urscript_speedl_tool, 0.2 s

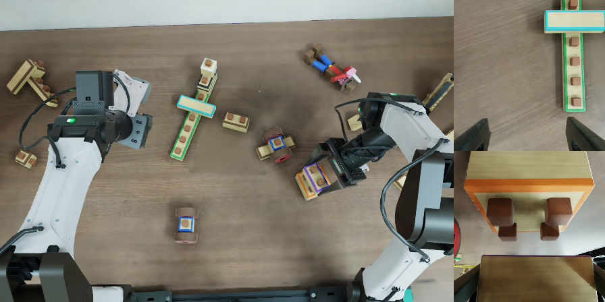R 204 820 243, -61 74 -28, 38 -3 -92, 63. L -194 745 344, 16 87 47, 94 0 -33, 53. Camera 896, 0 94 35, 100 0 0

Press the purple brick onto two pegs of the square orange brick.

speedl(in_tool([0.004, 0.001, 0.006, 0.00, -0.01, 0.01]), a=5) # right
rq_move(194) # right
speedl(in_tool([0.000, 0.000, 0.000, 0.00, 0.00, 0.00]), a=5) # left
rq_move(112) # left
